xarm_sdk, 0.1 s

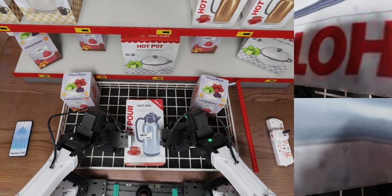R 208 -77 108, 24 59 -77, 95 4 32, 63. L 197 96 111, 27 -57 -78, -95 -2 -32, 62. Camera 21 4 864, 41 0 -91, 3 -100 1
right.set_servo_cartesian([208.0, -77.2, 108.0, 157.6, -33.1, 105.0])
right.set_gripper_position(595)
left.set_servo_cartesian([197.5, 95.6, 110.8, -157.7, -32.8, -101.3])
left.set_gripper_position(590)

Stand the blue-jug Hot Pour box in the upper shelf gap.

right.set_servo_cartesian([209.4, -71.4, 115.8, 156.0, -34.4, 106.9])
right.set_gripper_position(587)
left.set_servo_cartesian([200.5, 91.8, 117.9, -156.2, -33.6, -103.0])
left.set_gripper_position(588)
